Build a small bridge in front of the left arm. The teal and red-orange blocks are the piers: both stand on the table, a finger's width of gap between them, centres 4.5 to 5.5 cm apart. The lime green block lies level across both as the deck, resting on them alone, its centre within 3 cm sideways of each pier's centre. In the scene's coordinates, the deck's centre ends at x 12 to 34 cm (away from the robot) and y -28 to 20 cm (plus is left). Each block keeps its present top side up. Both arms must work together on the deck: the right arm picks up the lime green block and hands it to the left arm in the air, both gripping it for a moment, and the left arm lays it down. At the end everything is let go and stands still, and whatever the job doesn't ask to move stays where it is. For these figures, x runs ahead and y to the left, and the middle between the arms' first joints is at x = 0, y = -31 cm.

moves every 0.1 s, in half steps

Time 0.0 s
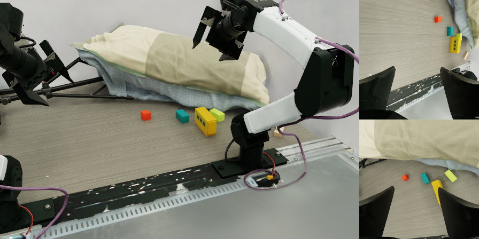C528 R520581508474548583589545502087 L423594465525565572576442527088

L515490535515510511489
L528480571530520523489
L572492594536542531492
L603506609535556535500
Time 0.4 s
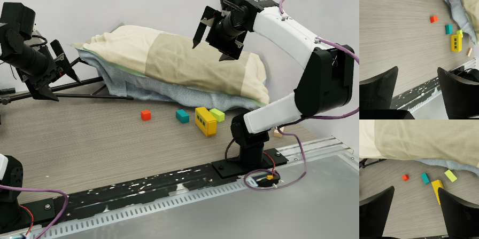C528 R520581508474548583589545502087 L430595471529563572584447513077

L627520611537568537500
L635518612539572535500
L637502614550576530500
L643488618556578525500
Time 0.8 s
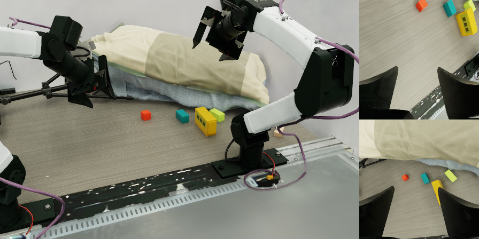C528 R520581508474548583589545502087 L449608483542567561591463479077

L645490616559582519500
L649498609557584517500
L650504603555588511500
L650506597556590507500
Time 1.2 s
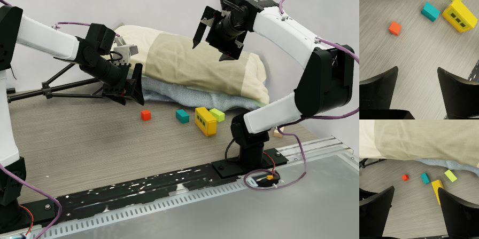C528 R520581508474548583589545502087 L469617497557564552578478441077

L646504599556584501500
L642506602554578497500
L630514601549560494500
L618522596543548494500
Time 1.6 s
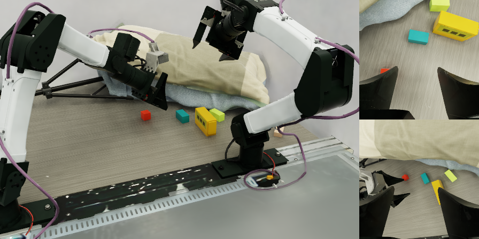C528 R520581508474548583589545502087 L488626512571557541555491417077

L589528566529532494500
L569528540518524496500
L545504520515516493500
L533480515515512491500
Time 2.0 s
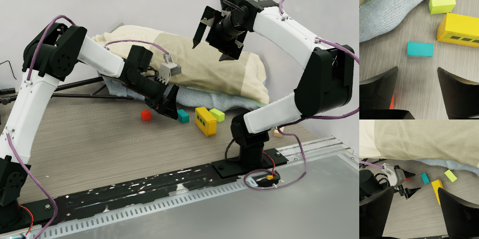C528 R520581508474548583589545502087 L495635516573557537548495412077

L525464514515510491500
L523460514513510491500
L521464512513510491500
L521464512511508491500
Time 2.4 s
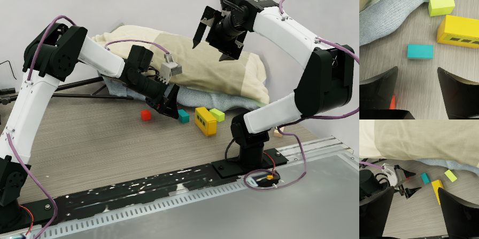C528 R520581508474548583589545502087 L495635517574556537547497412077

L519466510511508491500
L519468510511508491500
L519468510511508491500
L519468510511508493500
L519468510509508493500
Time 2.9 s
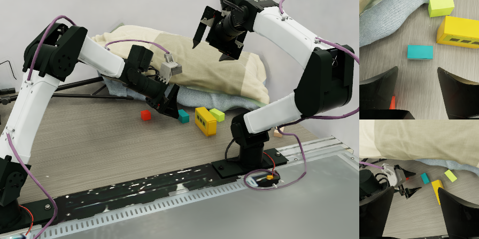C528 R520581508474549583589545502087 L496634517574556537547497412077

L517468509509508493500
L519468510509508493500
L517470509509506493500
L517470509509506493500
L517472509509506493500
L517470509509506493500
L517472507509506493500
L517472507509506493500
L517470509509506493500
L517470507509506493500
L517472507509506493500
L517470507509506493500
L523482510509504493500
L531494513509504493500
L539498513509504493500
L545502514507506493500
L539490515509504493500
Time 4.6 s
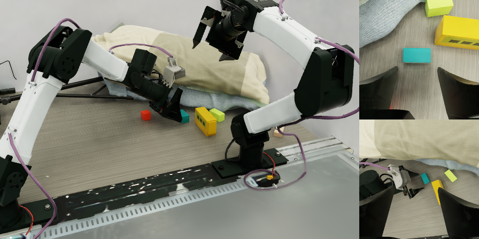C528 R520581508474549583589545502087 L499638517575556536545497411077

L531476519509502493500
L521468518511502493500
L518466520511500493500
L517470517509500493500
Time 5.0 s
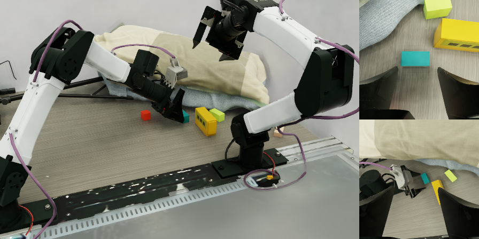C528 R520581508474549583589545502087 L500638517575556536544497410077

L515472517509500493500
L517472517509500493500
L517472517509500493500
L517472517509500493500
L517472515509500493500
L517472515509500493500
L515474515507500493500
L511478511504500494500
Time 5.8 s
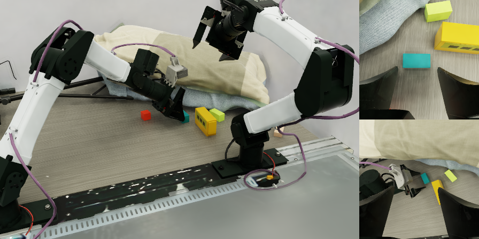C528 R520581508474549583589545502087 L501637518576554537545498411077

L511480511504502494500
L511482509504500494500
L511484509504500496500
L509484509
L509484509
L509484507
L509484507
L509484507
L509484507
L509484507
L509486507
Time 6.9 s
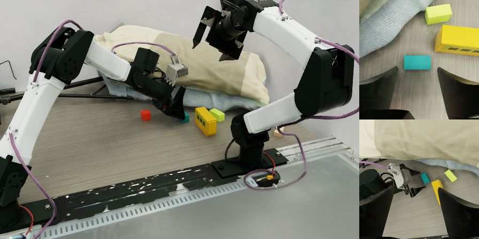C528 R520581508474549583589545502087 L501636518576553537545499411077

L507488507
L506494504
hold
hold
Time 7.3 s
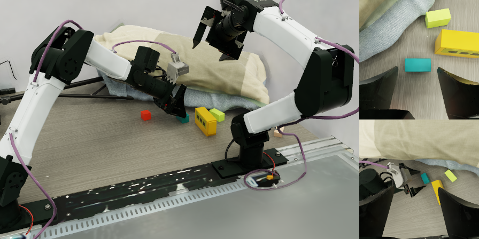C528 R520581508474549583589545502087 L502634519576552538545500410077

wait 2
L511514509500498496500
L523526516502498494500
L525538514500498496500
L521544508
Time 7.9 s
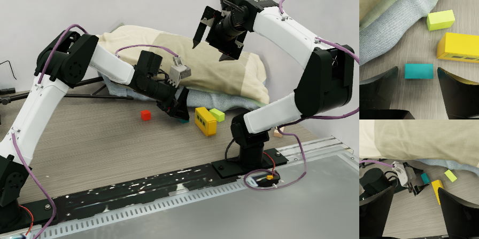C528 R520581508474549583589545502087 L505639521577551538545499411077

L512528503498500500491
L506506504500500500491
L500504502500500500493
L498504500
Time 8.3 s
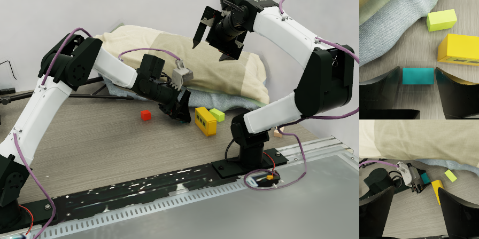C528 R520581508474549583589545502087 L506640521577550538545499411069

L496506500
L496504500
L496504500498500502491
L496504500498500502491
L496504500498500502493
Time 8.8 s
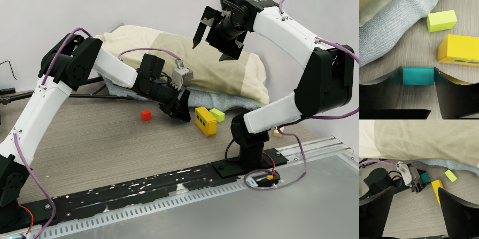C528 R520581508474549583589545502087 L506640521577550538545499411061

L496506498
L494508496
L494508496
L494508496498500502478
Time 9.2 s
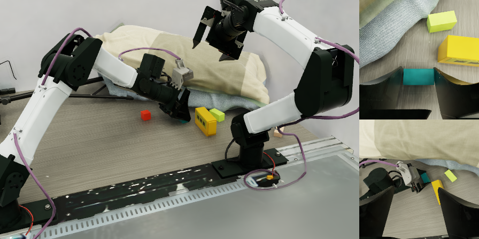C528 R520581508474549583589545502087 L506640522577550539545499411058

L494508496498500502478
L494508496498500502484
L496508496498500502490
L494508496498500502490
L494508496498500502490
L477496466492510505490
L457484436485522507490
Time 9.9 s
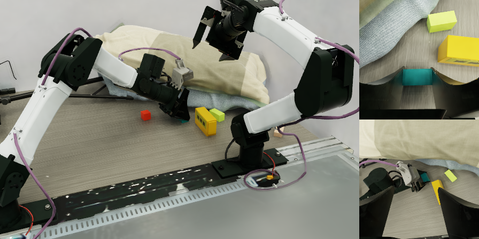C528 R520581508474549583589545502087 L506640521578550538544499410050

L425448411490536505490
L398412395494546500490
L354414393494550498490
L332422398499550494490
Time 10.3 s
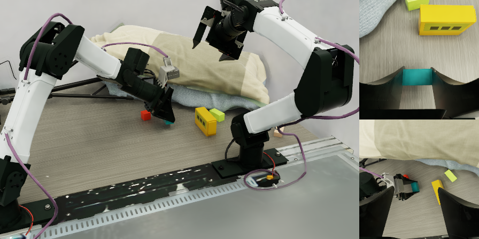C528 R520581508474549583589545502087 L495635509581554523531494405050

L317450388495550494490
L314480370488552497490
L324486369488550495490
L334480372491548493490
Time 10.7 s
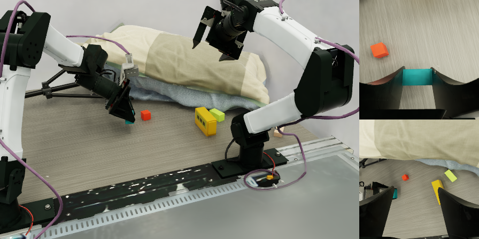C528 R520581508474549583589545502087 L463630498583556507514492401050

L353468391501546490490
L369460411509544487490
L389472457519534486490
L402492498525522484490
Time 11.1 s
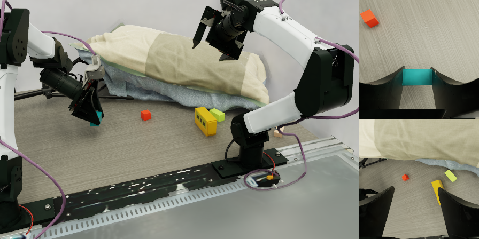C528 R520581508474549583589545502087 L440628493583556499499500400050

L437528489507514485490
L467552467491510485490
L498532456485508485490
L507508460489506487490
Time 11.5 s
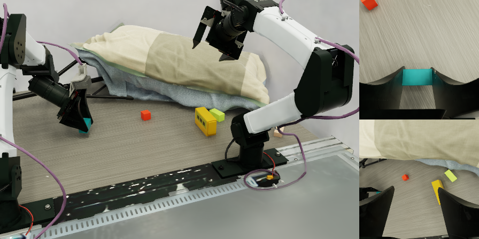C528 R520581508474549583589545502087 L432635495583556498495503400050

L511492463489502487490
L511490463487502487490
L511490463487500487490
L511490463487500487490
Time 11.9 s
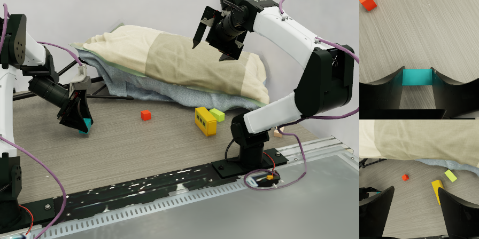C528 R520581508474549583589545502087 L432636495583556497494504400050

L511490463485500487490
L511490465487500487490
L511488465487500487490
L511488465487500487490
L511488465487500487490
L511488465487500487490
L511488465487500487490
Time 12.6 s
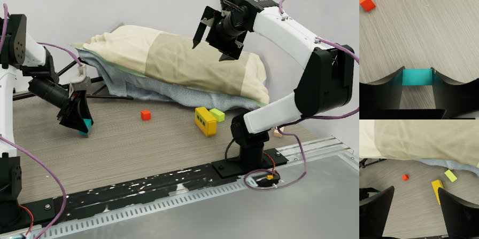C528 R520581508474549583589545502087 L432636494583555497494504400050

L511488469487500489490
L506488476491498491490
L503490488495498494490
L501492492
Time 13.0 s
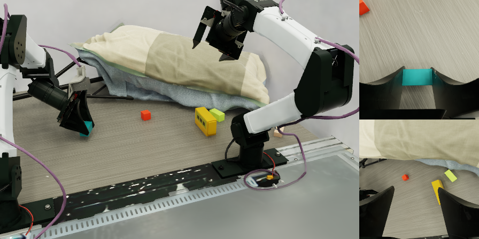C528 R520581508474549583589545502087 L434636490586551494493499400050

L498490496
L498492498
L498492498
L498492498
L496492498
L496492498
L496494498
L498494498
L496492498
L496492498
L496494498
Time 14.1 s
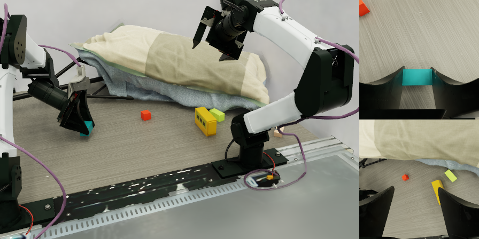C528 R520581508474549583589545502087 L434635490586551494493499400050

R478492522514498495464 L506506499
R458484545529494490464 L516520499
R409514553530478480474 L514526495496500500490
R377542554528466474500 L512526495494500500490
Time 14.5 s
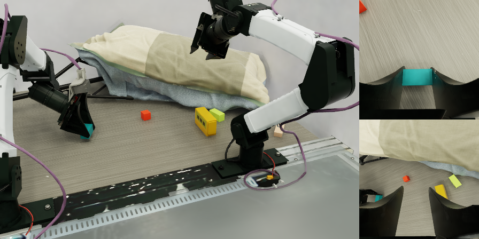C528 R512585511469546583591540512051 L435637489586550494493499400050

R355568548527458468500 L508518499
R350580544527456466500 L508516497494498500490
R352578542529458468500 L506512499494498500538
R350574540530458472500 L506510499494498500538
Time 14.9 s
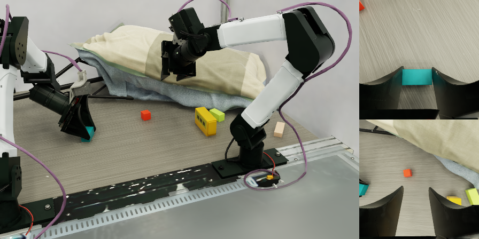C528 R489606515459554574591518537051 L435639489586550494493499400070

R370580537526464476500 L504470502486492501532
R391594533520470478500 L504434504478484504500
R437592529512484481500 L492404525483464511500
R472586524505492482500 L480380548495448516500
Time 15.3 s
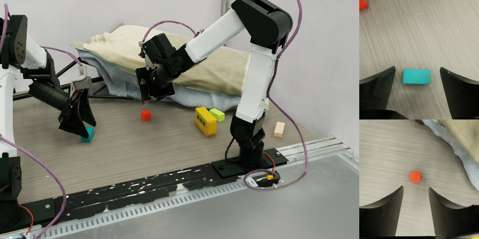C528 R475626517458560567586502552051 L435633490586551496501491400087

R490540519507498493500 L473380530492430519500
R493506517508500501500 L470400501480414520500
R491484515510502505500 L467438467458398517500
R493480513510502505500 L463460459447388514500
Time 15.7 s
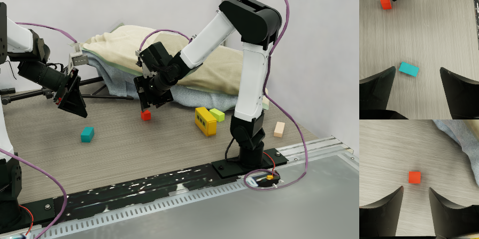C528 R475631518459562567585500553051 L432618486579558520536483408087

R495484512508502503500 L461462459443378507500
R497486512506502502500 L461456457444370501500
R497486512506502502500 L459450456448364494500
R497486512506502502500 L459446458453360490500
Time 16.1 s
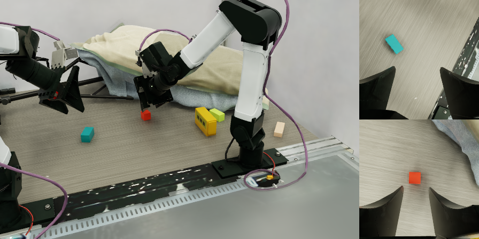C528 R474631518458562567585500553051 L429612476563567539573465441087

R497486510506502502500 L459444464459360483500
R495486510506502502500 L455444466464360477500
R495486510506502502500 L458442468476374472500
R497486510506502502500 L464440469488388471500
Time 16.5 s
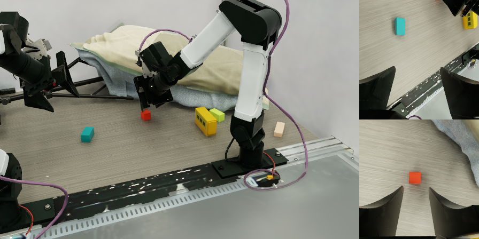C528 R474631518458561567585500553051 L425601467539570560587450502087

R497486510506502502500 L478446480498418476500
R497486510506502502500 L487452489506440480500
R495486510506502502500 L486472505505460488500
R497486510506502502500 L485486515504472494500
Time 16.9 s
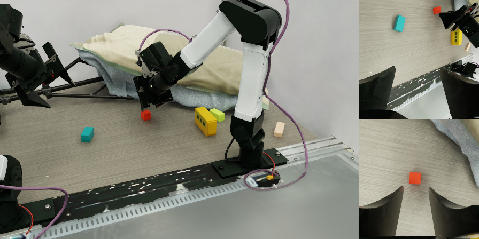C528 R474631518458561567585500553051 L425594462531566568578442522087

R497486508506502502500 L482494519504480500500
R497488508 L484496521504484502500
R497488508 L484494521506486504500
R499490508 L484492521506486504500
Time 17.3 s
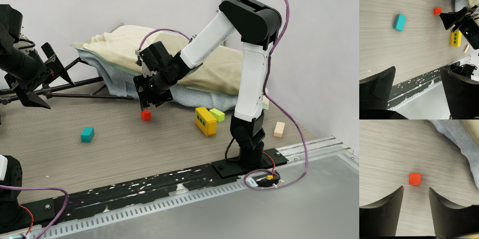C528 R474630518458561568585500553051 L425594462530567568577441524087

R499490508 L484492523508486505500
R500490506 L484492523508486505500
R498490506 L484492523508486505500
R500490506 L486492523508488505500
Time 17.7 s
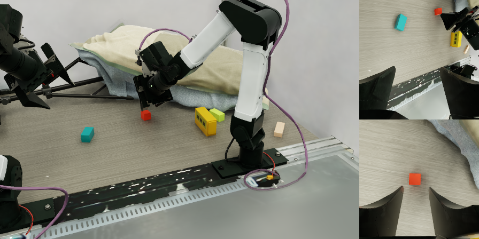C528 R474630518458561568585500553051 L424595462529567568577441525087

R500490506 L486492523508488505500
R500490506 L486492523508488505500
R500490506 L486492523508488505500
R500490506 L486490523508488505500
R500490506 L486492523508488505500
R500490506 L488490521508490505500
R500490506 L488490521508490503500
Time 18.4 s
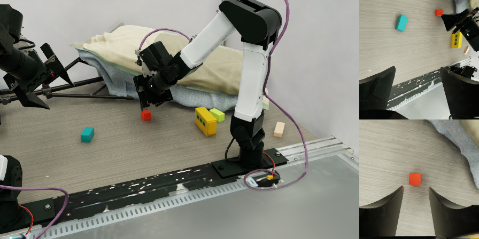C528 R474630519458560568585500553051 L424595462528568568577441526087

R500490506 L490490521508492503500
R500490506 L490490521508492503500
R500492506 L490490519508492503500
R498492504 L490490521510492503500
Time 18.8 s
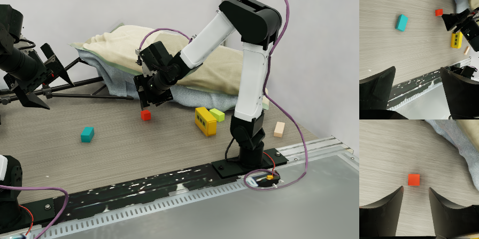C528 R474630519459560568585499552051 L424595462528568568577441527087

R498494504 L488490521510492503500
R498494502 L488490521510492503500
R498494502 L488488521510492505500
R498494502 L490488519510492505500
R498494502 L490488519510492505500
R498494502 L490488521510492503500
R498494502 L490488519510492503500
R498494502 L490488519510492503500
R498494502 L490488521510492503500
R498494502 L490488521510492503500
R475496514505502510500 L490488519510492503500
R451498528510504519500 L490488521510492503500
R451522534509502515500 L490488521510492503500
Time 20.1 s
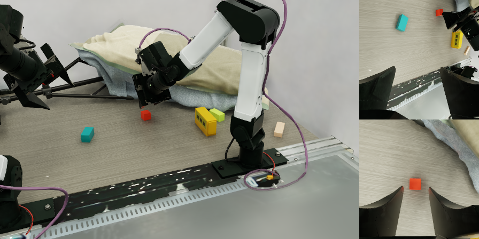C528 R472630521457557570586500552051 L424595462528568568577442527087

R461546533503500506500 L490488521510492503500
R474544526500498502500 L488488521510492503500
R478534522498498502500 L488488521510492503500
R481514516500498504492 L490490519508492503500
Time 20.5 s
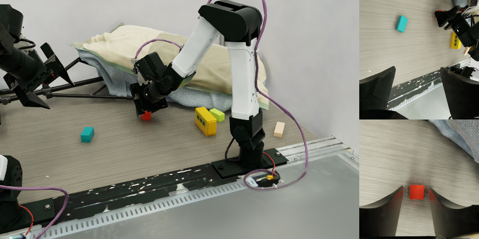C528 R470638524459558570586499551050 L424595462528567569577441527087

R483502513500498504492 L493490515508494503500
R483498507500498504494 L493492515508494503500
R486498505 L493490515508494503500
R488500503 L493490515508494503500
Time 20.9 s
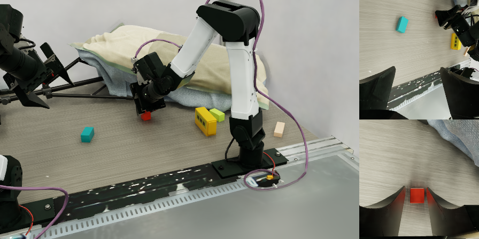C528 R469638524458557571586499551044 L424595463527567569577442527087

R490502501 L493490513506494502500
R490504501498498502490 L493492513506496502500
R490504501498498502490 L495490514506496502500
R490504501498498502493 L495490514506496502500
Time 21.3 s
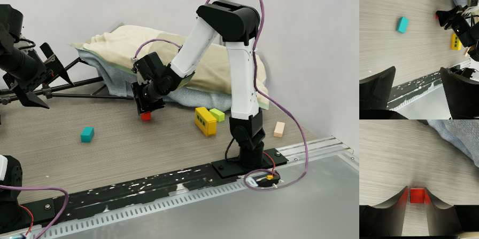C528 R469638525458557571586499551034 L423595463527567569576442527087

R490504501 L495490514506496502500
R490504501 L495492514506496502500
R490502501 L495490514506496502500
R492502499498498502479 L495490514508496503500
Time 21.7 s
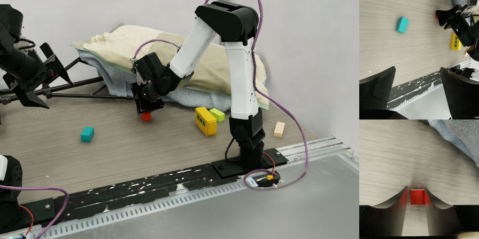C528 R468638525458557571586500551031 L423595463527567569576442527087

R494500500498498502479 L495490514506496502500
R496500498498498502485 L495490514506496502500
R498500500498498502490 L495490514506496502500
R498502500498498502490 L495490514506496502500
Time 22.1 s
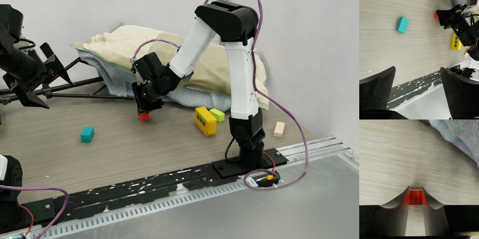C528 R468638525457557570586500552024 L424595463527567569577442527087

R498502500498498500490 L495490514508496503500
R521502466489492489490 L495490514508496501500
R542504431478486476490 L495490512506496500500
R499448398487454487490 L497492508
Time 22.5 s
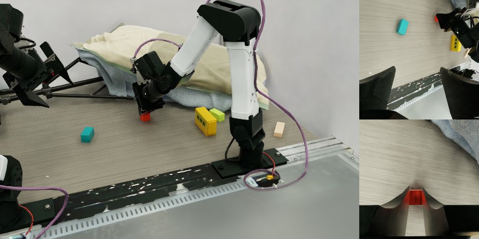C528 R469638523458559569585500553024 L423594464526567570577442527087

R452394378498422504490 L498494506
R411408360501394510490 L497494508
R400452355500382506490 L498494506
R399496369502384498490 L498494506
